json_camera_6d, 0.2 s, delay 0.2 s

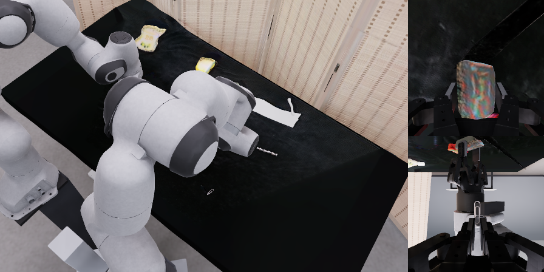R -112 -104 1180, -79 -41 46, -60 67 -43, 7. L -263 -136 1383, 1 54 84, -100 3 -1, 43. Camera 1130, 0 -54 -84
{"right": {"position": [-0.112, -0.104, 1.180], "rotation": [0.137, 0.615, 0.777, -0.603, 0.674, -0.427], "gripper": 0.007}, "left": {"position": [-0.263, -0.136, 1.383], "rotation": [0.027, 0.841, -0.540, -1.000, 0.026, -0.010], "gripper": 0.043}}

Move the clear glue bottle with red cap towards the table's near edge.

{"right": {"position": [-0.109, -0.103, 1.182], "rotation": [0.138, 0.617, 0.774, -0.604, 0.672, -0.428], "gripper": 0.000}, "left": {"position": [-0.263, -0.135, 1.384], "rotation": [0.031, 0.840, -0.541, -1.000, 0.027, -0.015], "gripper": 0.003}}
